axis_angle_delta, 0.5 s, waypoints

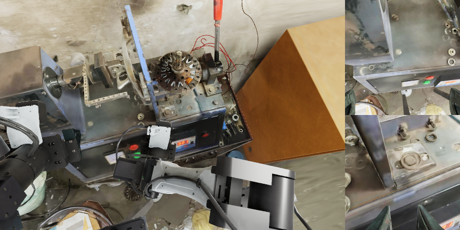R 271 14 337, 76 -29 -58, -36 -93 -1, 26. L 274 246 547, 56 -7 -83, -10 -100 2, 92. Camera 122 17 1015, 28 -7 -96, -26 -97 0

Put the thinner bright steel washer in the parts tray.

right position: 1.9 6.6 -0.9; rotation: -0.24 -0.56 0.79 16.7; gripper: 3.9
left position: 0.0 0.0 -0.1; rotation: -0.16 0.99 0.00 0.1; gripper: 9.1
